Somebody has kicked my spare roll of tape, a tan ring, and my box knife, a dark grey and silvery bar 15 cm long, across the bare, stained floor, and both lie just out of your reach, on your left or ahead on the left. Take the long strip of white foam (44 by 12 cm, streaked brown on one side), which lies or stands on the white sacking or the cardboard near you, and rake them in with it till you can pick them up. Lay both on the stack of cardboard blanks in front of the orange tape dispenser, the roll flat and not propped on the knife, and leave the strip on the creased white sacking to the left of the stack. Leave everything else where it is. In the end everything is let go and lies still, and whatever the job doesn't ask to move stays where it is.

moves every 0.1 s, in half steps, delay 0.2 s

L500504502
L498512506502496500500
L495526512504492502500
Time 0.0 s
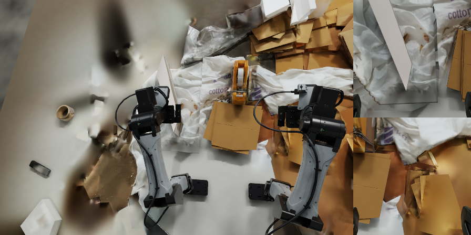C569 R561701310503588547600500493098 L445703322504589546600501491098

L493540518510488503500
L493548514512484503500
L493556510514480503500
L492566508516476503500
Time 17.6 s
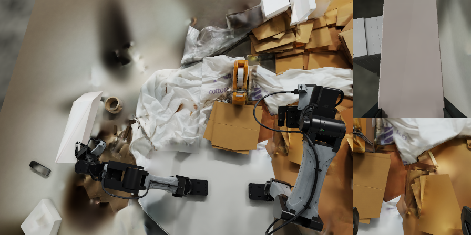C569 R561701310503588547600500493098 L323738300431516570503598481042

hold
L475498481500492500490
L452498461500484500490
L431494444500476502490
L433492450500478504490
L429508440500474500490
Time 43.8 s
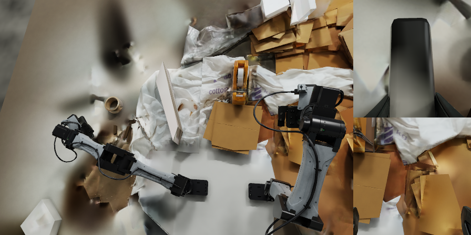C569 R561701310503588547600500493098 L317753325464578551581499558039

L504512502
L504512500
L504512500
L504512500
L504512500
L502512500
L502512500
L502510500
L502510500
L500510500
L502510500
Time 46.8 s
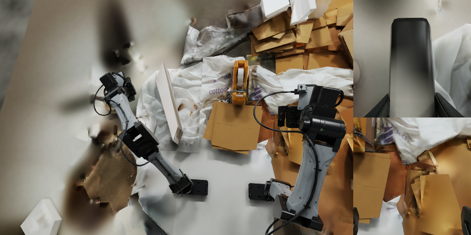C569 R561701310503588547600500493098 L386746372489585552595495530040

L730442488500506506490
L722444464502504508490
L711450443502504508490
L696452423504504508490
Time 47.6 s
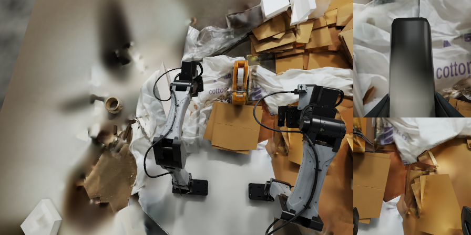C569 R561701310503588547600500493098 L472736362502587549600498500040

L596470385514502503490
L578472388516500503490
L560474395516500503490
L545474403516498501490
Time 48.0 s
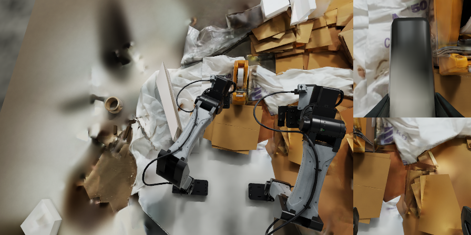C569 R561701310503588547600500493098 L498733341507586550599499487040

L529478414514498501490
L518480427514496499490
L509482439514496499490
L500484454514494499490
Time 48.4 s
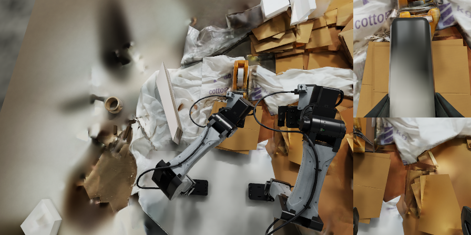C569 R561701310503588547600500493098 L510732323512585552597500477040

L492484468514492499490
L487486485512490499490
L484486499510488499490
L480486505510488501490
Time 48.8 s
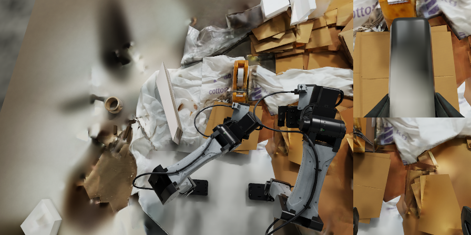C569 R561701310503588547600500493098 L514731313515583553596500473040

L480486507510490501490
L482486507510490501490
L482486507508492502490
L482486507508492500490
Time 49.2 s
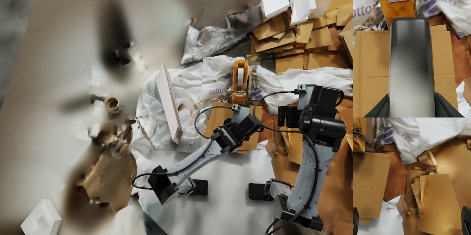C569 R561701310503588547600500493098 L514731313514583554597500474040

L484488507508492500490
L488492507506494500490
L494498504
hold
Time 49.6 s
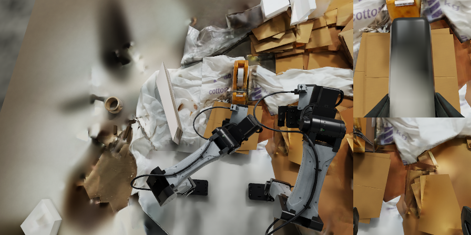C569 R561701310503588547600500493098 L512730313513581557597501477040

hold
hold
hold
L516526505
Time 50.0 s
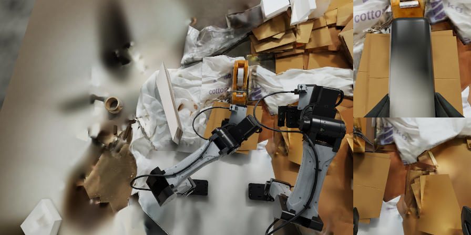C569 R561701310503588547600500493098 L511730313512581558598501478040

L532552508
L534562506
L538580504494502506490
L540586506494500506490
L536578504496500506490
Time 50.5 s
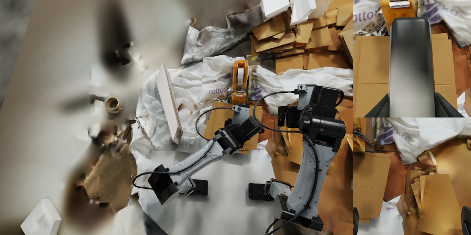C569 R561701310503588547600500493098 L515735315514579559598499478040

L534582504496500506490
L536584506496500506490
L532576504496500506490
L520582499494500508490
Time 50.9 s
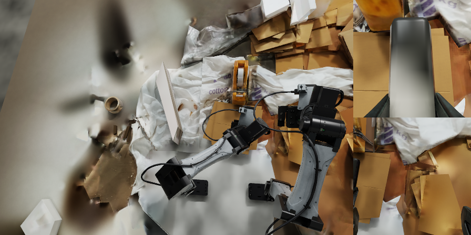C569 R561701310503588547600500493098 L522746316515579559598498478040

L512582497496500506490
L506578498496500506490
L500572494496500508490
L500556496496500506490
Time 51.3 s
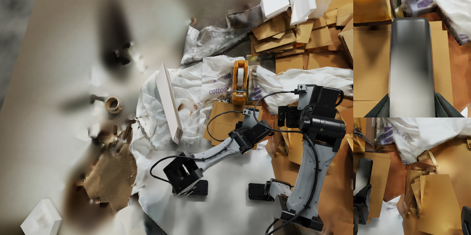C569 R561701310503588547600500493098 L526756317514579559598499478040

L500544496496502506490
L500534496496502506490
L500526496498502506490
L502524496
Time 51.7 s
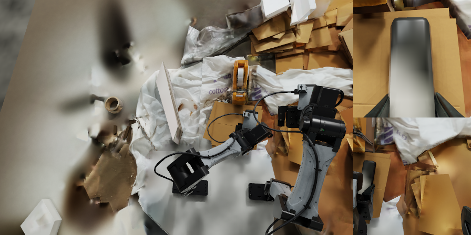C569 R561701310503588547600500493098 L525762317513580559598499479040

L502522496
L502522498496502504529
L502522498496502504529
L500518496496502504524
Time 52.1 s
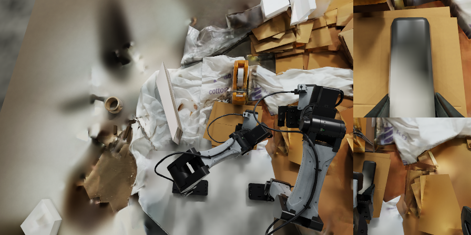C569 R561701310503588547600500493098 L525763317513580559598500479041

L500512496
L502506498
L502504498
L502490498
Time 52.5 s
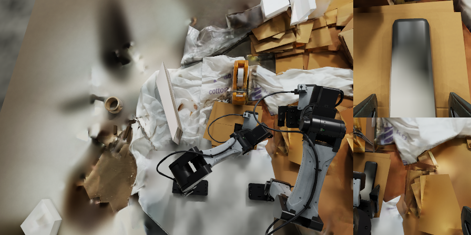C569 R561701310503588547600500493098 L525765317512580558598501479067

L502476498
L502448498
L508416502
L502382506504500492490
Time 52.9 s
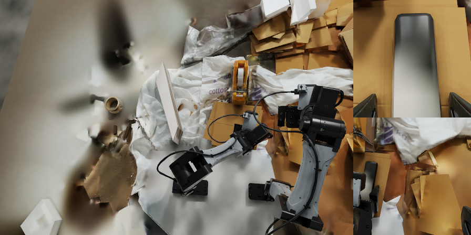C569 R561701310503588547600500493098 L524766316510582557598503479067

L501356512507500486490
L491342515509500483481
L481344515509502483486
L487388515507500486493
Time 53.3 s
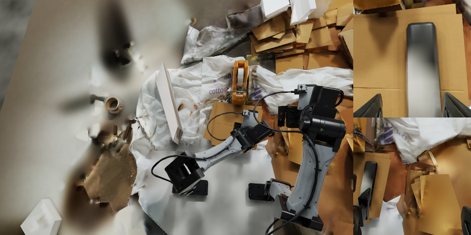C569 R561701310503588547600500493098 L522751315507583555597506478050

L495428514505500488500
L500460508504500492500
L498470506502500494500
L498468508502500492500
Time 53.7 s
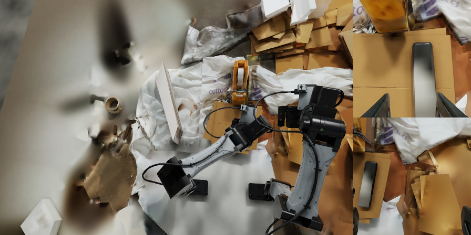C569 R561701310503588547600500493098 L520740316510581557597504478044

L498468508502500492500
L500470506502500492500
L500476504504500494500
L500486502
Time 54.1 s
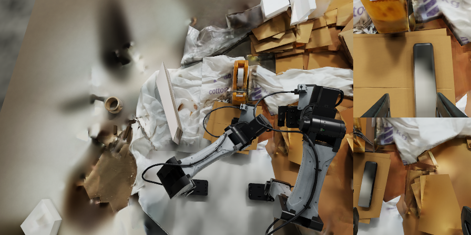C569 R561701310503588547600500493098 L520739316511581557597503478044

L500496502
hold
hold
L498500506
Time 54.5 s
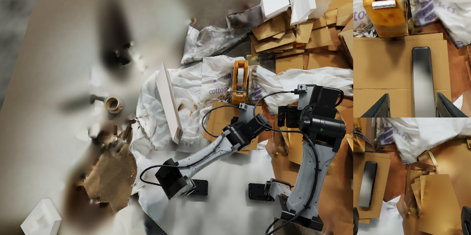C569 R561701310503588547600500493098 L520737317512581558597501478044

L493500518500496500500
L486500537498492500500
L477502557498488502500
L466510576494486504500
L451526593490484507500
L434532608488482509500
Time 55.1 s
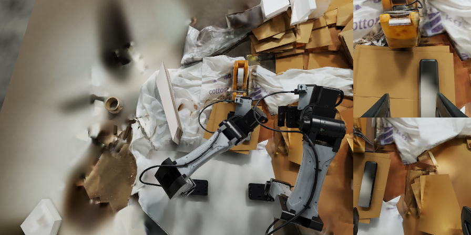C569 R561701310503588547600500493098 L517733324511579560599499484044

L418532617488480507500
L400532624490478507500
L379536627488478505500
L355540630488476503500
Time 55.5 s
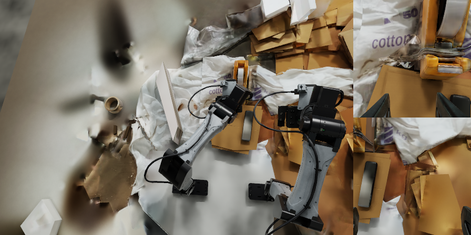C569 R561701310503588547600500493098 L503734344501581558600500499044

L332542625488476503500
L312546614490476501500
L293550601490478501500
L276552584492478498500
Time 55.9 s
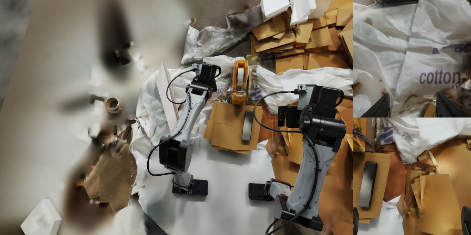C569 R561701310503588547600500493098 L474736366489583555598501519044

L263554563492478498500
L256558539494478498500
L254560515494478496500
L257562493494480496500
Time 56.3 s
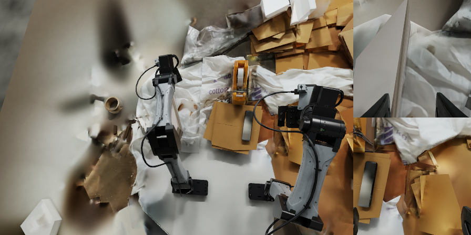C569 R561701310503588547600500493098 L431740379478584550592501539044

L266564471496482496500
L281564452496484496500
L300564439496486496500
L320562434498488496500
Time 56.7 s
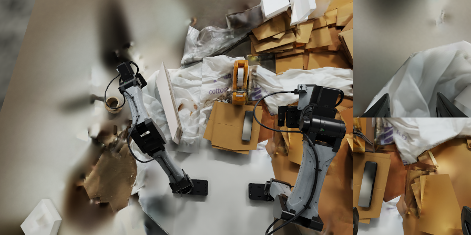C569 R561701310503588547600500493098 L386745375469584545583501556044

L346560430498490496500
L372558435498492496500
L401556445498494496500
L430552462500498496500
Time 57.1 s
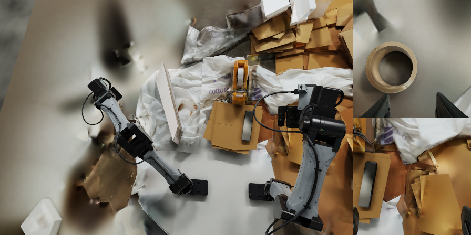C569 R561701310503588547600500493098 L353750361463583541575501566044

L461548480
L486542499500504494500
L501538512498506494500
L505538514498506494500
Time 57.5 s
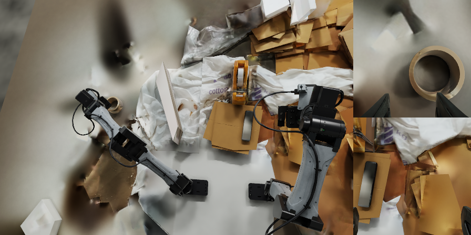C569 R561701310503588547600500493098 L340752352460583539571501570044

L507542512498504494500
L511546509498504492500
L511546509496502492500
L510542507496502492500
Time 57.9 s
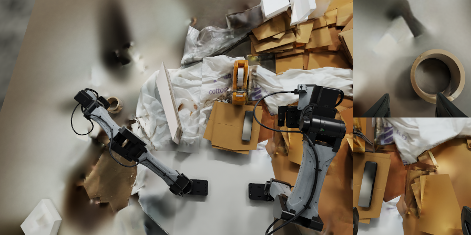C569 R561701310503588547600500493098 L339751353460582540572501569044

L506530504
L502510502
hold
L502496502
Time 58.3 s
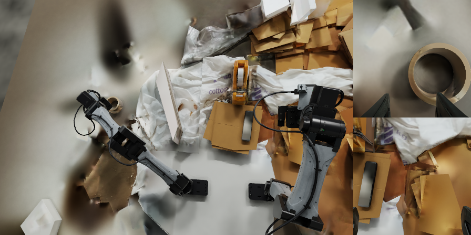C569 R561701310503588547600500493098 L339757353463584539573500569044

L500496500
L500496500
hold
L500496500
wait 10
L494520506
L491544513
L485568517
L485590515
L487596515
L487588517
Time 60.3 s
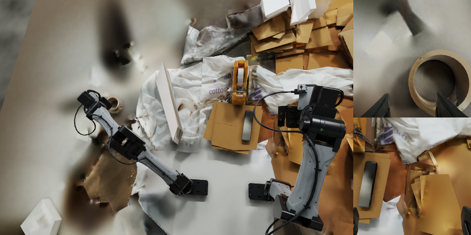C569 R561701310503588547600500493098 L337761355461583540573500569044

L485568519
L483552519
L487540519
L489536517
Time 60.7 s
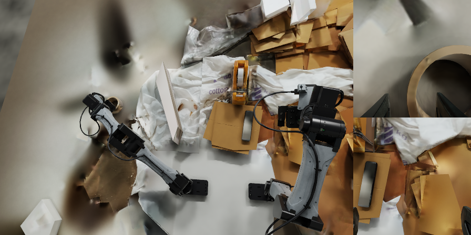C569 R561701310503588547600500493098 L335774357463585539573500569044

L495528512
L498524508
L500522506
L500520506
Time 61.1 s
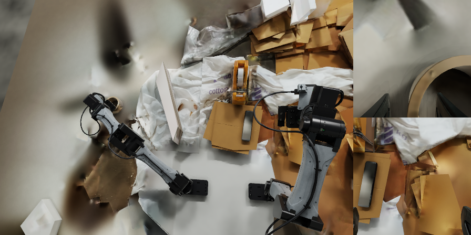C569 R561701310503588547600500493098 L334776358463584539573500569044

L500520504500500500460
L502520504500500500460
L504522500498500498480
L504524496498498498485
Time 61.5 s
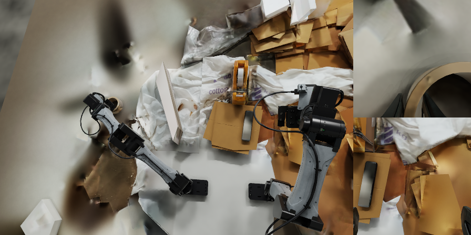C569 R561701310503588547600500493098 L333776359462583541573500568015

L504522496498498498485
L506524496496500496485
L508510494496500496490
L506494496
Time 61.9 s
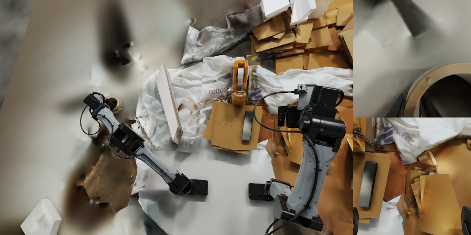C569 R561701310503588547600500493098 L333776360462583541573500568015

L517456489
L529416484
L537374484
L541336484
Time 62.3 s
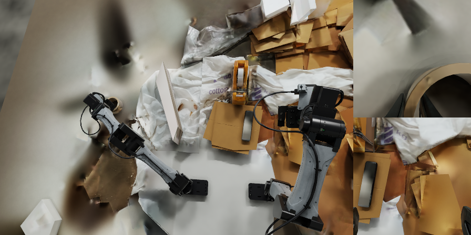C569 R561701310503588547600500493098 L335776359464585539573500568015

L522342497509498510490
L502358504513498515490
L506346500513498515490
L516322491513498513490
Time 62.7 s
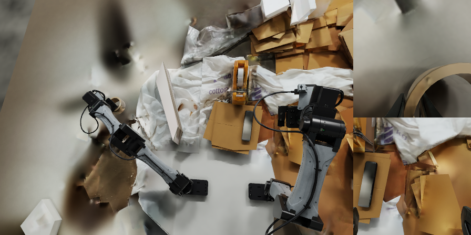C569 R561701310503588547600500493098 L341769356469588535573499568015

L510322499515498517490
L495328512521498523490
L493358510519498521490
L496390502513498515490
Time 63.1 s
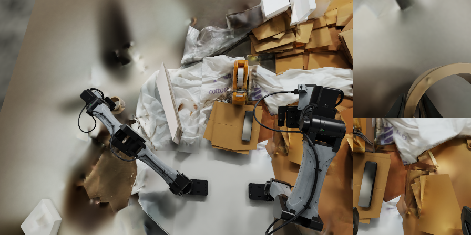C569 R561701310503588547600500493098 L344761354470589534573499568015

L498404498511498513490
L496402500513498513490
L496406502513500513490
L496420502511500511490
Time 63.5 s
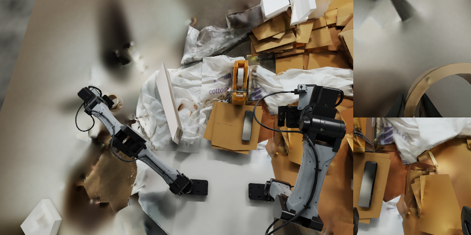C569 R561701310503588547600500493098 L344756355468588535573499568015

L498446502507500510490
L500482500
L502510498
L502520500
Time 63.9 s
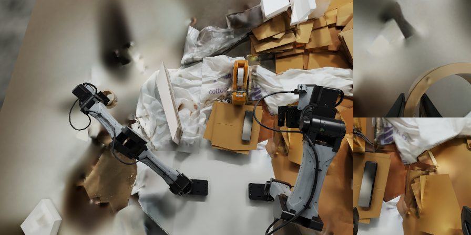C569 R561701310503588547600500493098 L343744356462584540573500569015

L502520500
L502520500
L502518500
L502518498
L500516498
L500514500
L498508500
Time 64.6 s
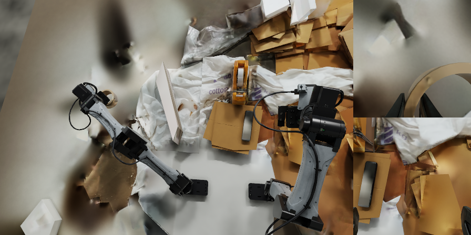C569 R561701310503588547600500493098 L343744355462584540573500569015

L498508500
L498508500
L498508500
L498508500
L498508500
L500508500
L506506506500502498490
L531502518500506498490
L568496538500514498490
L615486558498522498490
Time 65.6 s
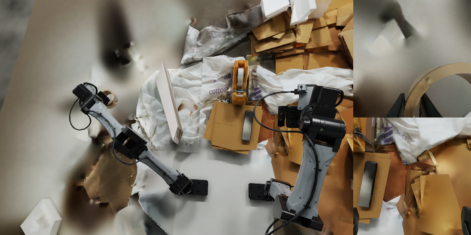C569 R561701310503588547600500493098 L343744356462584540573500569015

L658458572502530500490
L688422574508534504490
L714402565512538505490
L735406547512540505490
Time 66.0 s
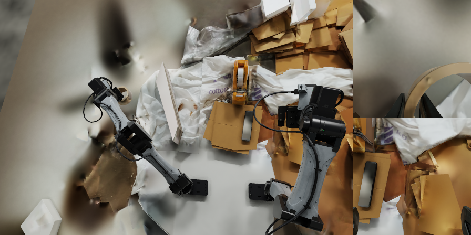C569 R561701310503588547600500493098 L363752365472588539582500558015

L750424523510542503490
L758444494506544500490
L758458464504544500490
L747466437506544500490
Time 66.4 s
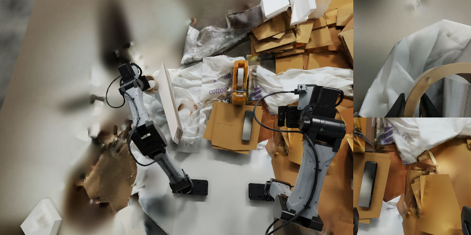C569 R561701310503588547600500493098 L404743374483587547594500533015

L732472411506544500490
L710480391506544500490
L684490378506542498490
L655502371504540498490
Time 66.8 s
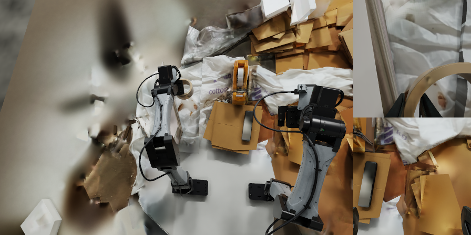C569 R561701310503588547600500493098 L449743363498587549600500502015

L627510371504536498490
L602512378504532498490
L578512392504526498490
L555510411504520498490
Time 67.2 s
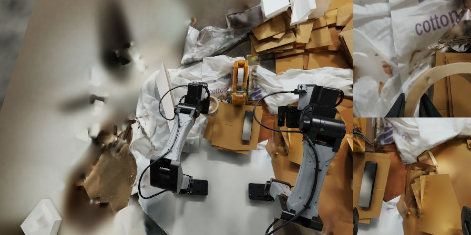C569 R561701310503588547600500493098 L477746341512588547597500475015

L536508432504514498490
L518500455504506498490
L505494478
L500488494506498498490
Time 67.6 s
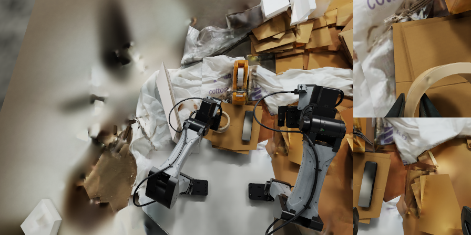C569 R561701310503588547600500493098 L487750326519588544592500460015

L498488498504496498490
L498488496
L500488496
L500488496
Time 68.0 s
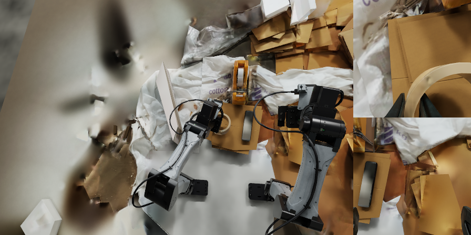C569 R561701310503588547600500493098 L487750325519588545592501461015

L498490496
L498494498
hold
hold
